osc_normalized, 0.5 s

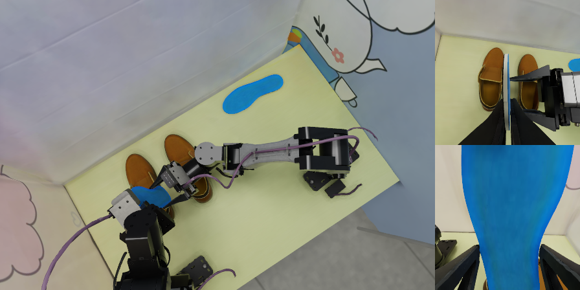R 246 178 219, 0 100 -6, 100 0 -3, 60. L 236 206 324, 60 -12 -79, 0 -99 16, 4. Camera 160 53 1051, 13 -10 -99, -60 -80 0

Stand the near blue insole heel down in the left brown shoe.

[0.000, 0.000, -0.002, 0.005, 0.000, 0.001, -1.00, -0.003, -0.012, 0.000, -0.014, 0.006, -0.011, 1.00]
